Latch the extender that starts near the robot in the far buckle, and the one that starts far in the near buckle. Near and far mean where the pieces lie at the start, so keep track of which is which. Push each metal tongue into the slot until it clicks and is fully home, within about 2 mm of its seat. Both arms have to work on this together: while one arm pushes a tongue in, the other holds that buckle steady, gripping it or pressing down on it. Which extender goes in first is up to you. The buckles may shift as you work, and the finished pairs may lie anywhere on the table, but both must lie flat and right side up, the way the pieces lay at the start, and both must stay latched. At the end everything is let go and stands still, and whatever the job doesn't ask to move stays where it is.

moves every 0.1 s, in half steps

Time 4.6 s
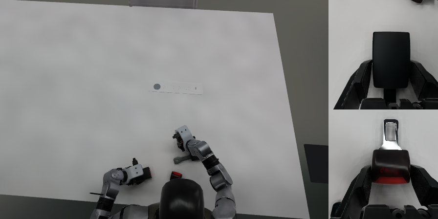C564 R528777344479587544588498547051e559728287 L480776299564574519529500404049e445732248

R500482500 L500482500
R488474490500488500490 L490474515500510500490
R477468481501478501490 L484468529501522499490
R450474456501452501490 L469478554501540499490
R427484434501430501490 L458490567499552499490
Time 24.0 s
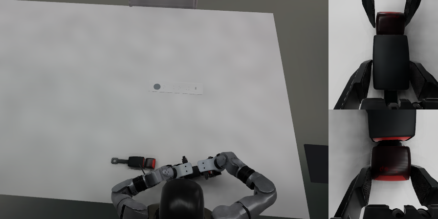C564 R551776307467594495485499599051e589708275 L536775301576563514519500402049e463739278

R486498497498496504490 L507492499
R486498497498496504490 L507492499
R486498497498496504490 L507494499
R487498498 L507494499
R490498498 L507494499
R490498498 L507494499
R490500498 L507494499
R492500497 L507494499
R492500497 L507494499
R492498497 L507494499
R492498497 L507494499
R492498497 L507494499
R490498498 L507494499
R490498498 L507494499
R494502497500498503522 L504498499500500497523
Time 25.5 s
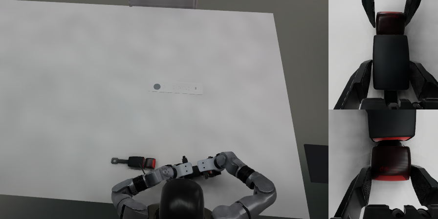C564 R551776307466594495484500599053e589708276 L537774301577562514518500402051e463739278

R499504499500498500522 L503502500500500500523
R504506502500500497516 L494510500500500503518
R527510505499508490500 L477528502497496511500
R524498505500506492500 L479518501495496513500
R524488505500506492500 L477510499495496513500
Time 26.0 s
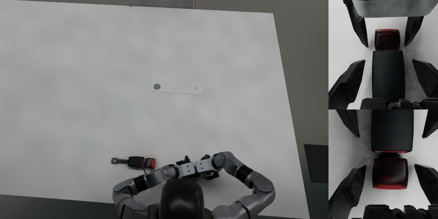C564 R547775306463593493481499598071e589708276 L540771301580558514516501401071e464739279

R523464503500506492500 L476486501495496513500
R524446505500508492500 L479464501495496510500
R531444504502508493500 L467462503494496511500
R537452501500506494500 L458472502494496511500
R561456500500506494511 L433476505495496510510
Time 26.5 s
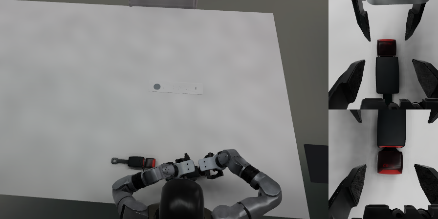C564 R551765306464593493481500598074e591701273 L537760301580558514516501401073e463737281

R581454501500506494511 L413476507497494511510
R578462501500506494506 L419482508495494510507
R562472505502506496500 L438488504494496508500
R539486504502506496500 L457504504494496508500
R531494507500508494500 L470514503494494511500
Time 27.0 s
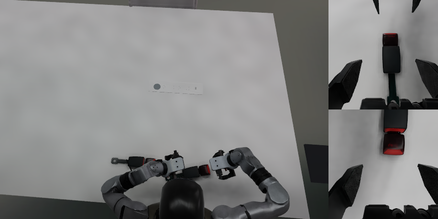C564 R560758305463593493480499598082e594697268 L527753302580558514516502401081e455733280

R524500505500508494500 L480520502493494510500
R524502505500510494500 L479522504494494511500
R521502505500508494500 L480522505495494510500
R521502505500510494500 L479522506495494510500
R518502505500508494500 L483518505495494510500
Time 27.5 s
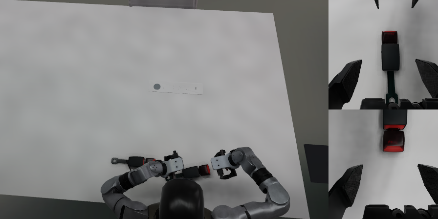C564 R561758305464593494482500598082e594696268 L526755302579560514517500401081e454732280

R513502502502504496500 L487514504497496506500
R507500502 L494508503
R504500502
hold
hold
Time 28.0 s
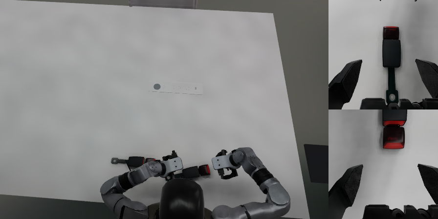C564 R563758306466594494483500599082e594696267 L525756302577562514519499402081e454732279

hold
hold
hold
hold
hold
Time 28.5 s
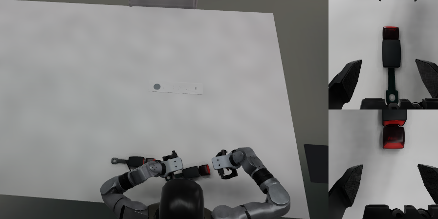C564 R563758306466594494483500599082e594696267 L525756302577562514518499402081e454732279

hold
hold
hold
hold
hold
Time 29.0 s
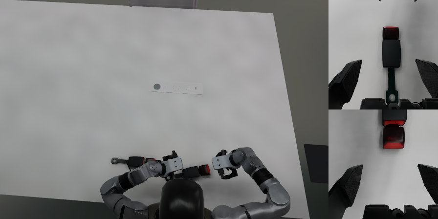C564 R563758306466594494483500599082e594696267 L525756302577562514518499402081e454732279

done
